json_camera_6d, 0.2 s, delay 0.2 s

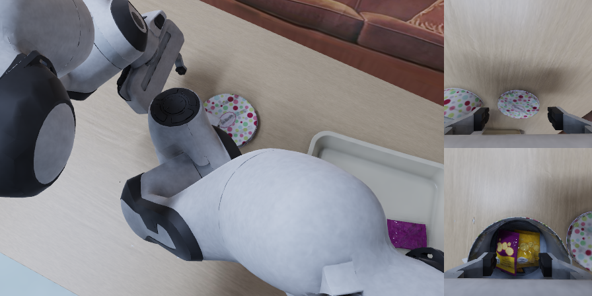R -67 60 852, -1 42 91, 44 -81 38, 54. L -103 -131 922, 49 51 70, 31 -86 41, 78. Camera 873, 0 -43 -90
{"right": {"position": [-0.067, 0.060, 0.852], "rotation": [-0.896, -0.406, 0.179, 0.444, -0.813, 0.377], "gripper": 0.054}, "left": {"position": [-0.103, -0.131, 0.922], "rotation": [-0.814, -0.014, 0.580, 0.306, -0.860, 0.408], "gripper": 0.078}}

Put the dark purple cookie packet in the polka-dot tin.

{"right": {"position": [-0.054, 0.044, 0.808], "rotation": [-0.898, -0.400, 0.185, 0.441, -0.811, 0.384], "gripper": 0.057}, "left": {"position": [-0.103, -0.131, 0.921], "rotation": [-0.814, -0.014, 0.580, 0.306, -0.860, 0.408], "gripper": 0.077}}
